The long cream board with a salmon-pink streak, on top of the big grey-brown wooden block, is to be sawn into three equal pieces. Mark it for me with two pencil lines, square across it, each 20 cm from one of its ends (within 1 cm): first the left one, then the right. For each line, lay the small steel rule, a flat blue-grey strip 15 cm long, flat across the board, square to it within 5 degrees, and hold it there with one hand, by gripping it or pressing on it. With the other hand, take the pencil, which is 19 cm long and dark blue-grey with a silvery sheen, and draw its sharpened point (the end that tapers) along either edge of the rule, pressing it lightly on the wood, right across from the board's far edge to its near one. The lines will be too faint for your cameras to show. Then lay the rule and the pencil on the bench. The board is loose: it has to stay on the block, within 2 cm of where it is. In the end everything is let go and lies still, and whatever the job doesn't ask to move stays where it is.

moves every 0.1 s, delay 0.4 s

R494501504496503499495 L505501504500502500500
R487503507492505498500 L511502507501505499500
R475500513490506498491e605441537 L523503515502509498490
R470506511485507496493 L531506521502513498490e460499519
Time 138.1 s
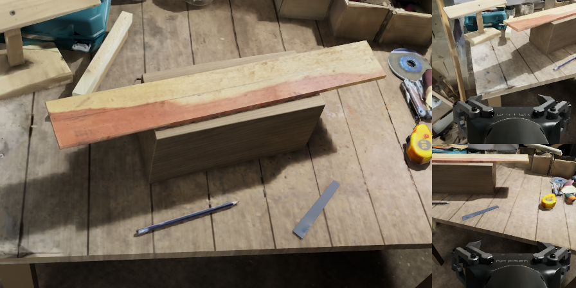C553 R624692345472559576593496537102e634650198 L451690320514556582599495487102e468642177

R465513510481509495489e621439612 L539506526502516498484e450500527
R460517509477511495492e597465640 L539508526502516498490
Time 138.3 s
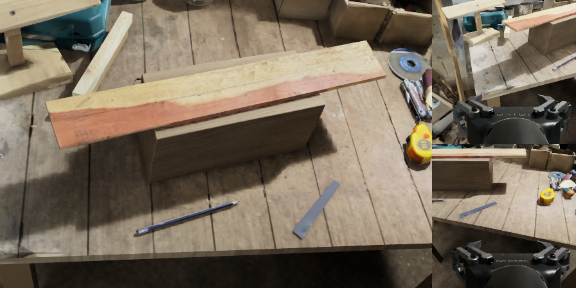C553 R624693346476562575595497532100e638649200 L453691321516555582599495485102e467643178

R458518509477515494488e569488659 L541507527503517497485
R461518508477517492492e529528655 L541508527502517497490
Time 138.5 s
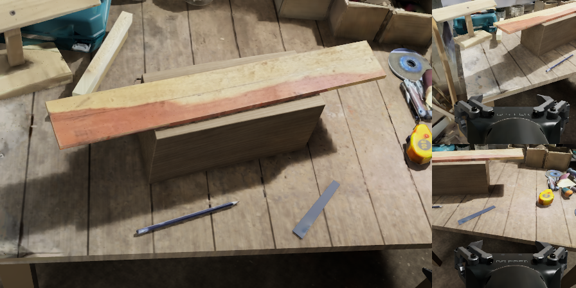C553 R620691349480565573596498528095e653642206 L458691325523553581597494477097e462643181

R467519506478521490488e490560638 L539509528502517498485e460508550
R468516508481522490492e488526654 L540508528502517498490e463506553
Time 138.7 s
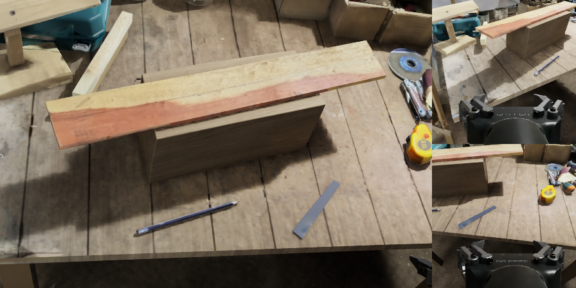C553 R615692353483570570597501522089e669635220 L465692331533552579594493466087e451644186

R460511512485522493489e493461684 L539509527502516498485
R464510512488524492492e483410698 L540508527502517497489
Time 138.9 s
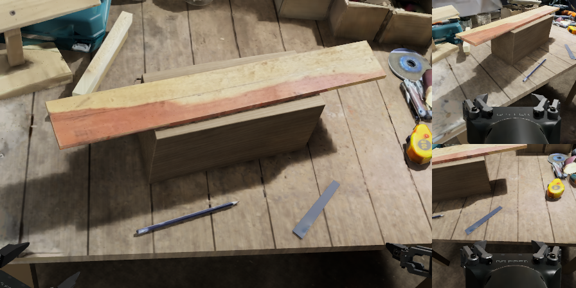C553 R606693356487575565599505515082e677637239 L474694337544549575588492454079e443647195

R476511513489529489489e462372700 L539509527502517498485
R488512516490534486493e441363688 L537509529503516498490
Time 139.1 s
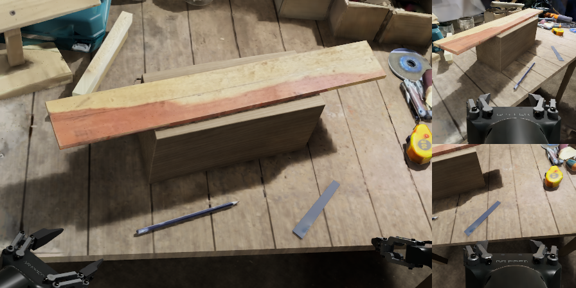C553 R602696357495581559600505502075e677644257 L482695344554547570582492443070e436649205

R502513522492539483490e422358671 L539510528502516498485
R514511530495542480493e409362647 L539511529502516498489
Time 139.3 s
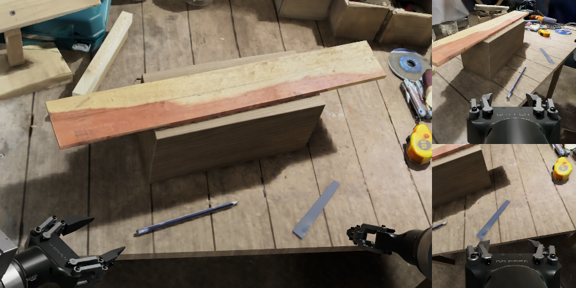C553 R594697359495583556600508497071e676647272 L488696348561545566576492436064e431651214

R521510540498542478489e404382615 L536517527502514498488
R518508548502538481492e409416579 L531525524501512498493
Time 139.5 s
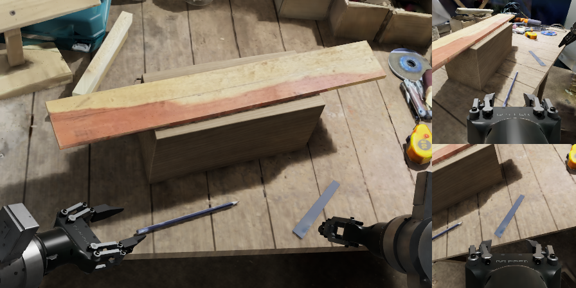C553 R578698358493586550598514489063e672641297 L499698356571542556564492424053e428655229

R510511543506521489495e445464536 L519528514500506499500
R505523523503506496500 L507527507
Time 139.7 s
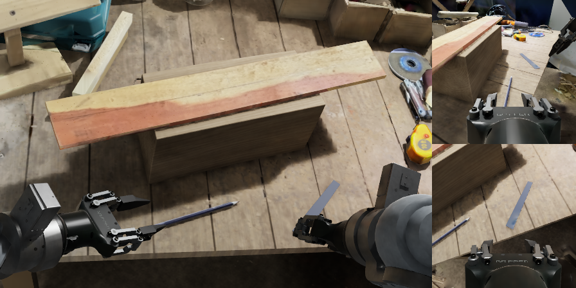C553 R570702356499591542596513475058e662629318 L507699362578540547554493416044e429660241

R505525504 L501522501
R502518500 L501516500
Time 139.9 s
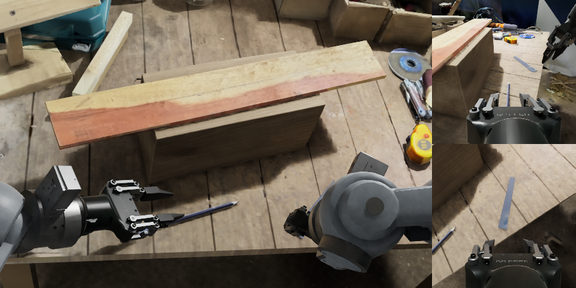C553 R571705358515592535590502456053e650615335 L513701367582538542547494412039e432663250

R500508500 L500509500
R500503500 L500504500
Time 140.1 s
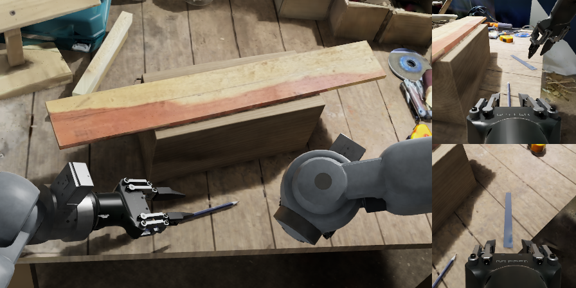C553 R573706368529588537581498441049e636606343 L518706371585537537542494409036e436667257

hold
hold
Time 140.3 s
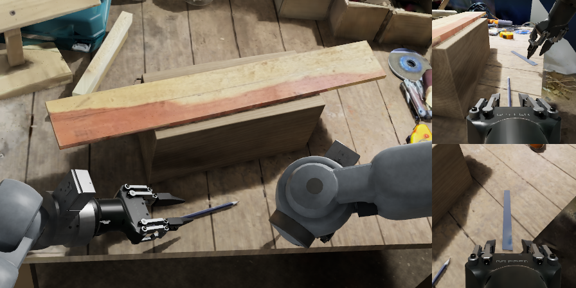C553 R574712369531588536580496440049e635609343 L518711371585537537542494410035e437668257

hold
hold
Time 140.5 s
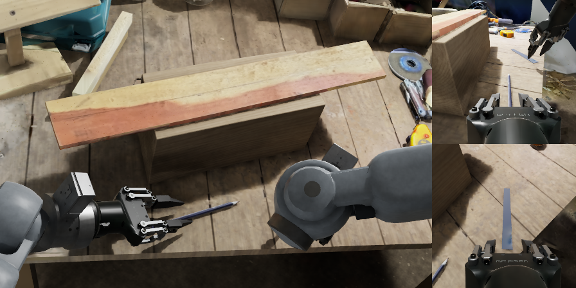C553 R574714369531588536580496440049e635610343 L518713371585538537542494410035e437668257

R500505500500500500494 L501504499500500500493
R499509500500500500494 L501508499500500500493
R500507499 L501507499499500500495
R500506499500500500494 L500507499499500500493
R500507500500500500494 L500506500500500500494
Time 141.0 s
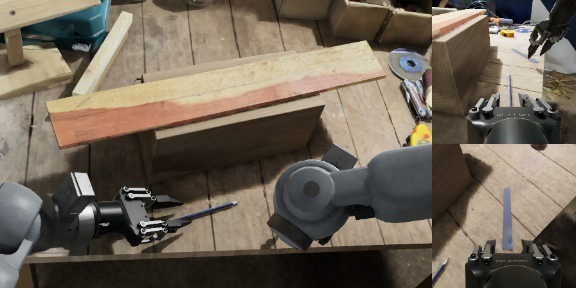C553 R574714370531588536580496440048e635610344 L518713371585537537543494410034e438668257

R501507499 L500506499
R500505500 L500504499
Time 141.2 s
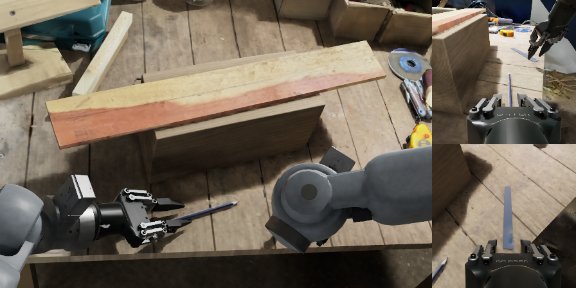C553 R574716369531588536580496440044e634611344 L518715371585537537542494410029e438669257

R501504499 L500502499
R501504498
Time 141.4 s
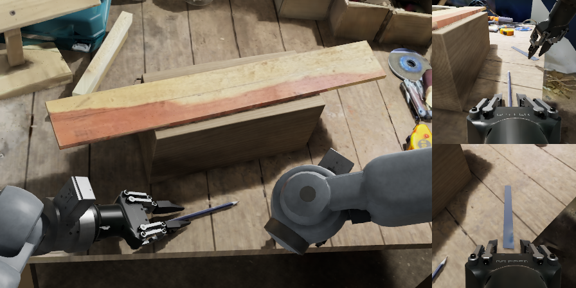C553 R574716370531588536580497440042e634612344 L518716371585538537543493410027e438669257

R501504497499500500461 L501501499500501500477
R501504497499500500461 L501501499500501500477
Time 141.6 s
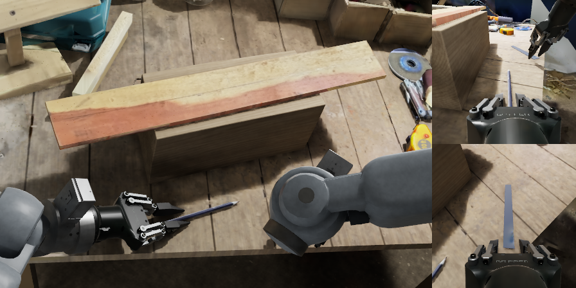C553 R574717370531588536580497440039e634612344 L518717371585537537542494410023e439669257

R501503497499500500474 L500501500499500500488
R501502497499500500480 L500500500499500500495
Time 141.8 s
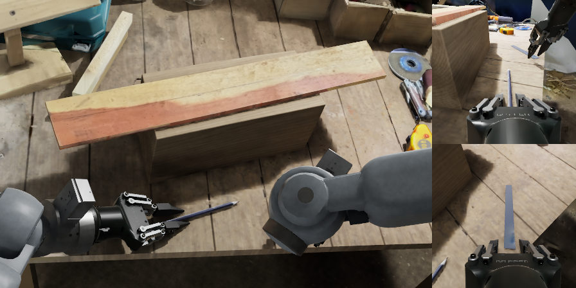C553 R573717370531588536580497440039e634612344 L518717371585537537542494410023e439669257

R502502497499500500480 L500500500500500500495
R502502497499500500480 L500500500500500500495
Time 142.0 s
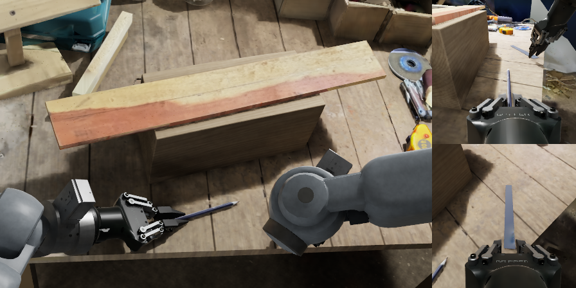C553 R573717370531588536580497440023e634612344 L518717371585537537542494409010e439669257

R501498497 L500498500
R501495497 L500495500
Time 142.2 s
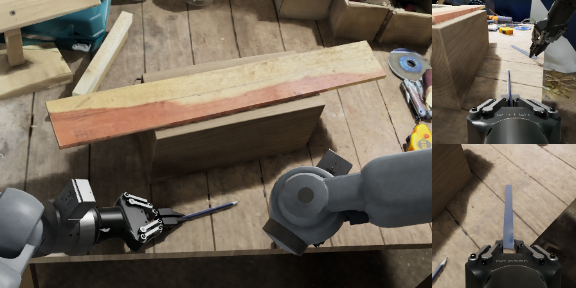C553 R573717370531588536580497440021e634612344 L519717371585537537542493410006e439669258

R501495498 L500496500
R500496501e500493501 L499497501
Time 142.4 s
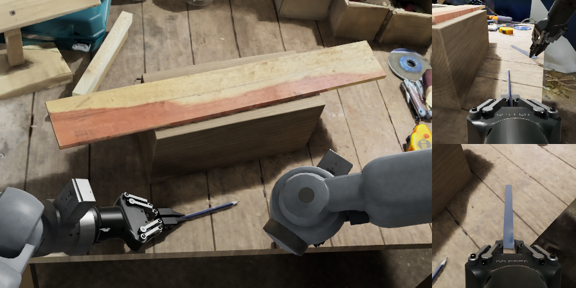C553 R573717370530588536580497440021e634612344 L519717371585538537542493409006e439669258

Re499494501 L499498501
L499498500
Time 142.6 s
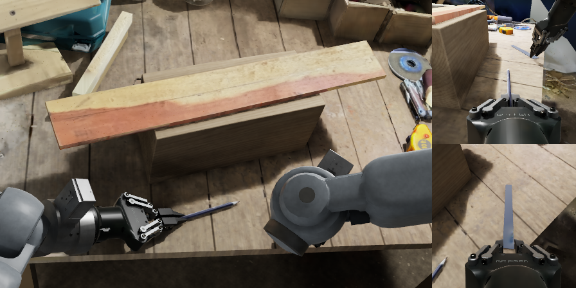C553 R574717369531588536580497440021e634612343 L519717371585538537542493410006e439669258

L499499500
L499499501
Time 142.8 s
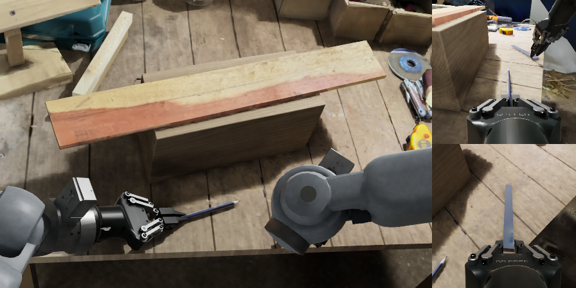C553 R574716369531588535580496440021e634611344 L519716371585538537542493410006e439669258

L499499500
hold
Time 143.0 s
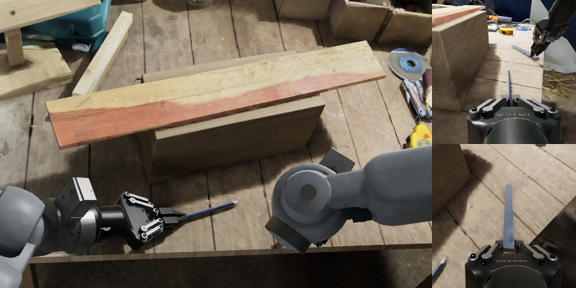C553 R574716369531588535580496440021e634611344 L519716371585538537542493410006e439669258

hold
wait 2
R500495500500499500490 L501493498501500501495
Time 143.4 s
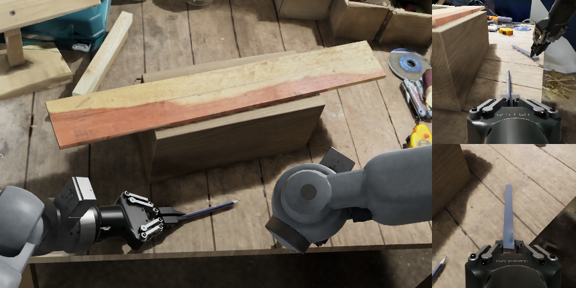C553 R574716369531588535580496440021e634610344 L519716371585538537542493410006e438669258

R500490500 L501487497
R500478500500497500490 L501472495503501505495
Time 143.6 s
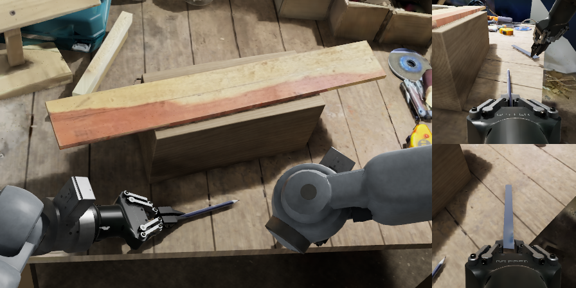C553 R574716369531588535580496440021e634610344 L518716371585538537542493410006e438669258

R498468500500495500490 L500461493504502507495
R491460499501491501490 L499449492507504511495
R486456498501487501490 L496448491509504514495
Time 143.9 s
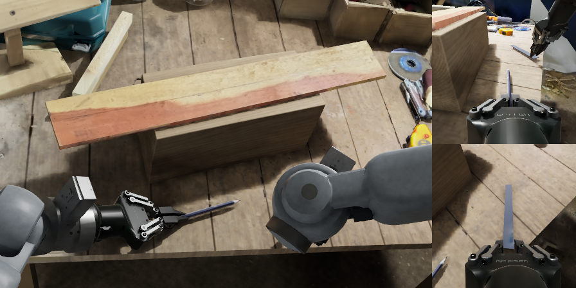C553 R574715369530588536580496440021e634609344 L519714370585538537542493409006e437668257

R482456496500485500490 L495446492510505515495
R480457496500485500490 L494450492510505515495
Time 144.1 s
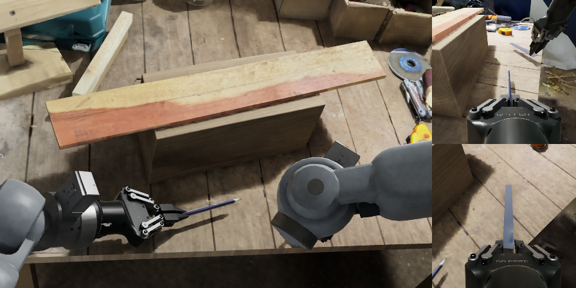C553 R574712369530588536581496442021e635607344 L518711369584541537542495409006e436667256

R479460497500484501490 L492453496510505515495
R479462498500484501490 L492458499509505515495
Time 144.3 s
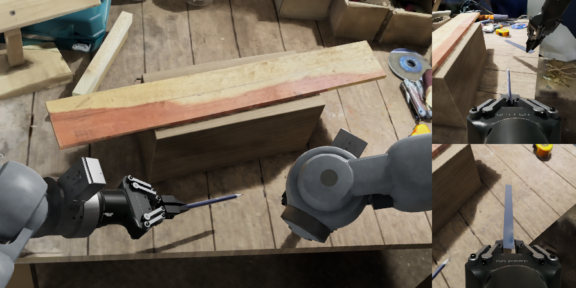C553 R572702369527588538586496449021e637601343 L517699367580548536540504408006e431662256

R477467502501485501490e498475498 L490464506509505515495
R474471506501485500490e494477499 L488469510509504515495
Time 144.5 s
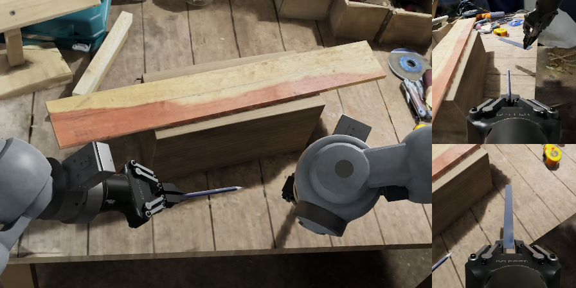C553 R569695368524589540590496456021e638598342 L515691366577553537537511408006e427658257

R473478511501485500490 L486474517508504515495
R471483514500485501490 L486477521508504515495
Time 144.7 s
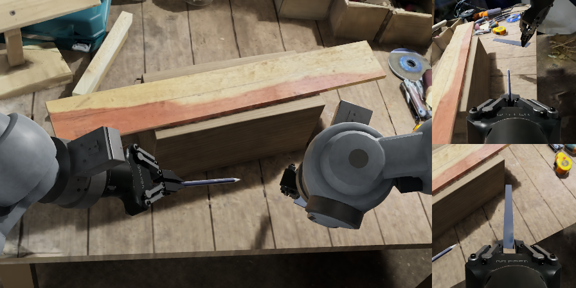C553 R564685367517589542595496470021e639592342 L513679366570560538531523408006e422651261

R471488517500485500490 L483482528508504515495
R469491521500485500490 L482485531508504515495
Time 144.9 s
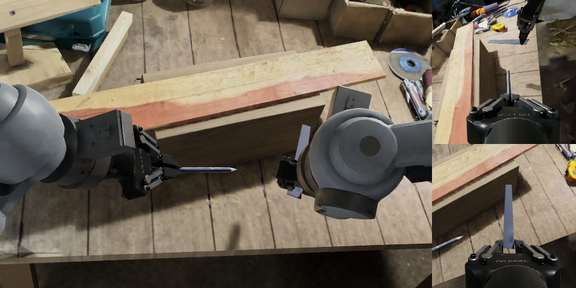C553 R560681367513589544597497478021e639589341 L511673367566564539526530408006e421648265

R467497525500485500490 L481488536508503515495
R466501528500486501490 L481490539508504515495
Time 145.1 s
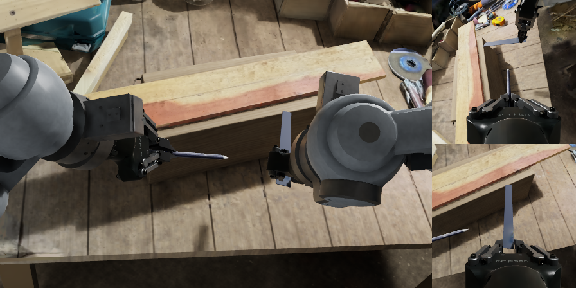C553 R553675369507589545600496492021e637585341 L507666371558570542518540410006e419643272

R466504528500486501490 L481492541508504514495
R467506529500486500490 L480493541508503514495e504479524
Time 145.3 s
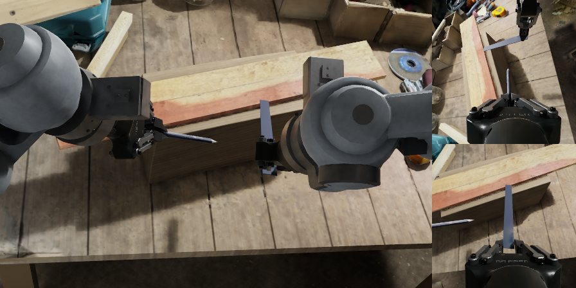C553 R547673372502589545600496504021e635584342 L503661377551574545510547412006e419639278

R471508526500487500490e484519509 L481495539507503514495e504478522
R474509523500489500490e486523508 L480496539507503515495
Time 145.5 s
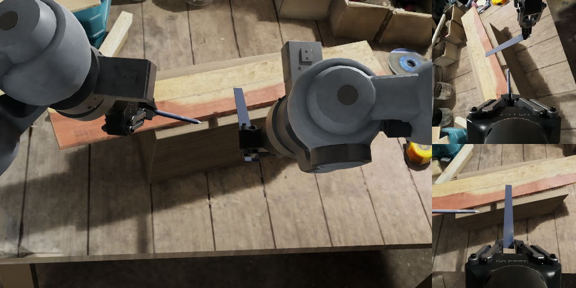C553 R540673377496589545599496516021e632584343 L499658384543576548502553415006e420636284

R484512513499494500490 L488504525504502509495
R494512506 L495510511501501504495
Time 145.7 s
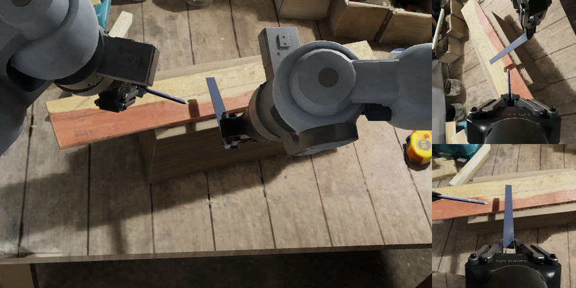C553 R534673381492589545597497524021e630585344 L496656391538577551495556418006e421634288

R499508502 L497508505
R500504500 L501504502e498495500
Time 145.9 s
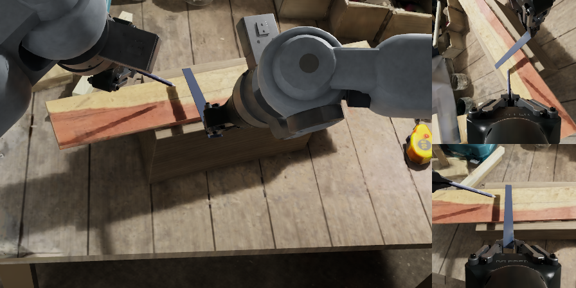C553 R526675388487589544593496536021e626589346 L491654400529578555485560422006e422629293

Le498495499
L498500501
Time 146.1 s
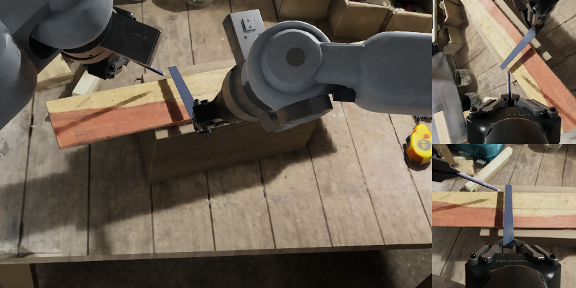C553 R523677390485589543592496539021e624591347 L489655404525579556480561423006e423628295

hold
hold
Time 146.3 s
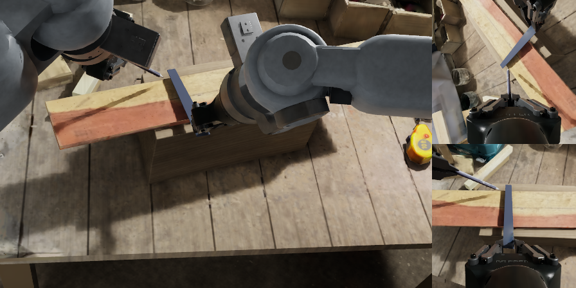C553 R523678390485589543592496539021e624592347 L489656405525579556479561423006e423628295

hold
hold
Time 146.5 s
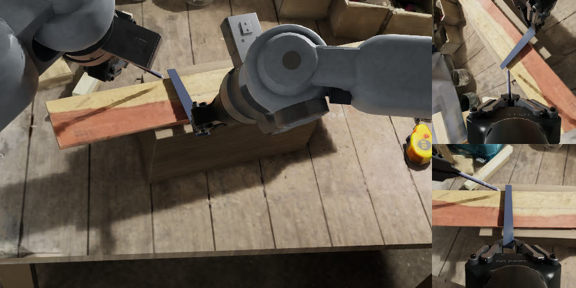C553 R523678390485589543592496539021e624592347 L489657405525579556479561423006e423627295

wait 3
R500503500 L501503501
R500506501 L502506502
R500506501 L502506501
R500505500 L503506500
R500505500 L503506500e498496499
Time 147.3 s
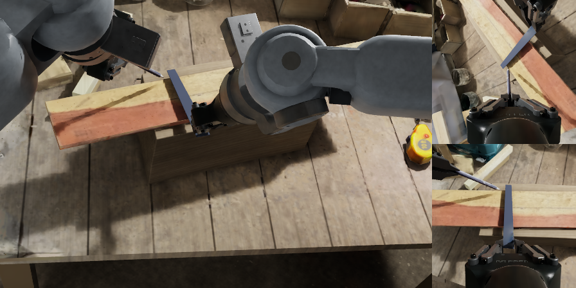C553 R523679390485589543592496539021e624593347 L489656405525579556480561424006e423627295

R500506501e501510501 L504507500e498495499
R500504500e501510500 L502505501
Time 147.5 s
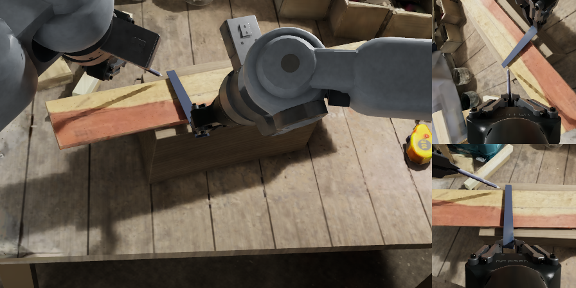C553 R523680391485589543592496539021e624593347 L489657406524579557480561424006e423627295

R500502499 L503504501
L503503500
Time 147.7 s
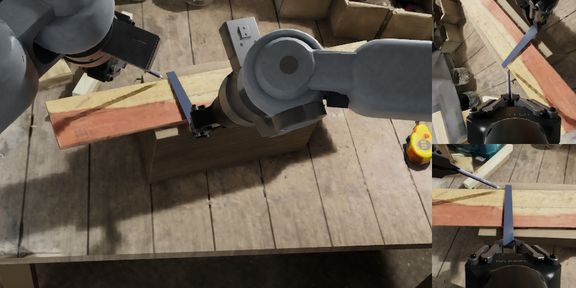C553 R523681391485589543592496539021e623593347 L489658406524579557480561424006e423627295

L503503499
L503503499
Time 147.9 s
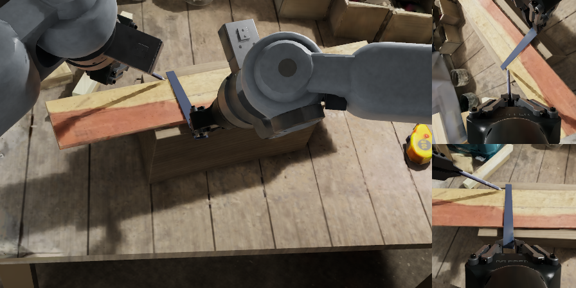C553 R523682391485589543592496539021e623595348 L490659406525579557479561424006e422626295

L503503499
L502503498
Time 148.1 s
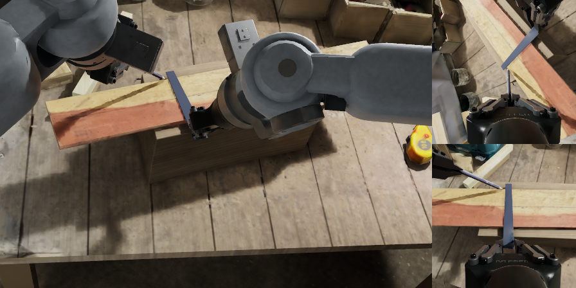C553 R523682391485589543592496539021e624596348 L490659407524579557480562424006e422626296

L502503498
L502503498
L501502498
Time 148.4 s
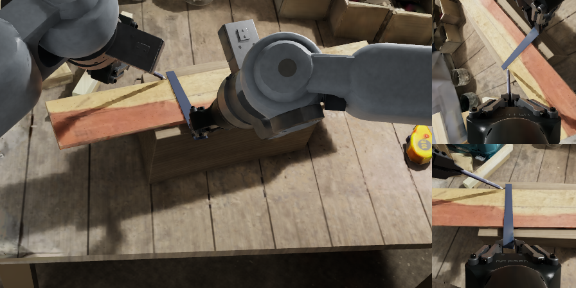C553 R523682391485589543592496539021e624596348 L490659407524578557480562424006e423626296

L501502499
L501502499
L501502499
L501502499
L501502499
L501502499
L501502499
R500501500499501500490 L501502498
L501502498
L503502494
L504502489
R501500500499500500490 L505502485
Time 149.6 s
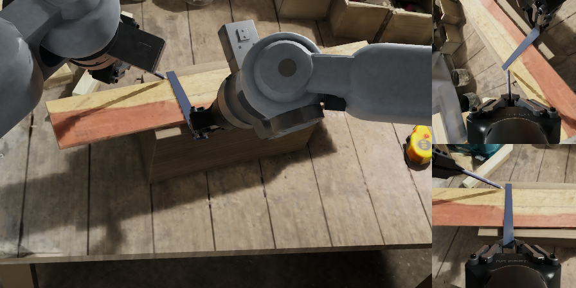C553 R523682391485589543592497539021e623596348 L491659407524578557480562424006e423626296

L505502484
L505502484
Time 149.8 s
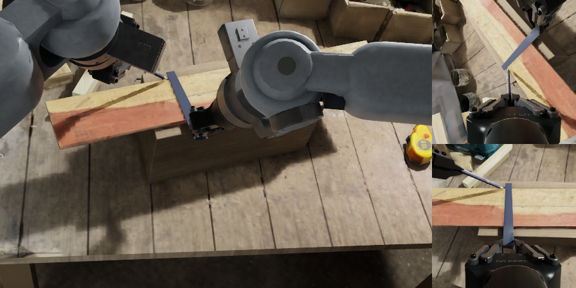C553 R523682391485589542592497539021e623596348 L491659407524578557480562424006e423626296

R500500500499500500490 L505502484
L505502484
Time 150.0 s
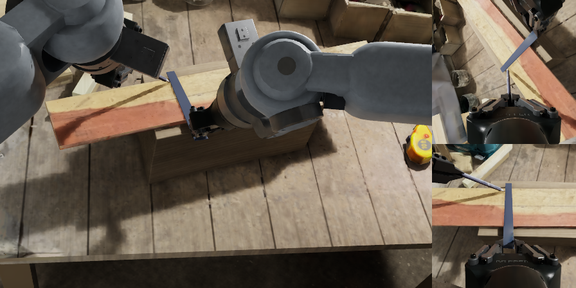C553 R523682391485589542592497539021e623596348 L492659405524578557480562424006e422626295

R500500500499500499490 L504502484e494495493
L504502483e494495492
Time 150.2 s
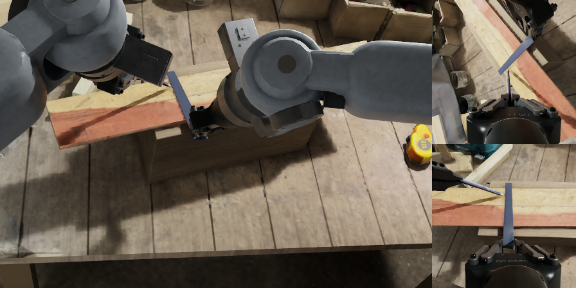C553 R523682391485590542592497539021e623596348 L493659403524578557480562424006e422626294

L505502483
R500500500499500500490 L505502483
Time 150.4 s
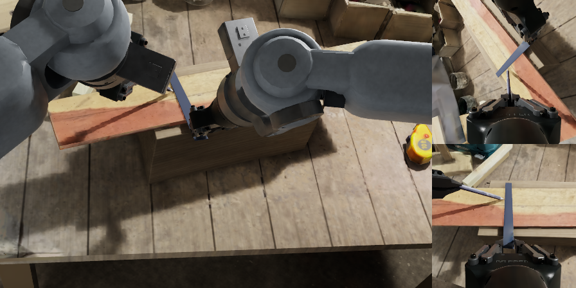C553 R523682391485590541592497539021e623596348 L494659399524578557480562424006e421626293

L505502484
L503502489
